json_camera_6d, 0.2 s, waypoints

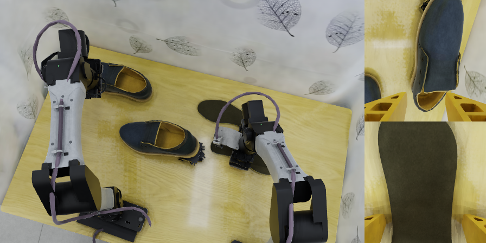R 179 89 1057, -13 25 96, 30 -91 28, 71. L -244 -111 935, -3 -4 100, 5 -100 -3, 35. Camera 1051, 0 -29 -96
{"right": {"position": [0.179, 0.089, 1.057], "rotation": [-0.946, -0.321, -0.043, 0.297, -0.913, 0.281], "gripper": 0.071}, "left": {"position": [-0.244, -0.111, 0.935], "rotation": [-0.998, -0.053, -0.032, 0.054, -0.998, -0.035], "gripper": 0.035}}

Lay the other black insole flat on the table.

{"right": {"position": [0.178, 0.089, 1.058], "rotation": [-0.944, -0.326, -0.039, 0.302, -0.909, 0.288], "gripper": 0.061}, "left": {"position": [-0.244, -0.111, 0.935], "rotation": [-0.998, -0.053, -0.035, 0.054, -0.998, -0.035], "gripper": 0.036}}
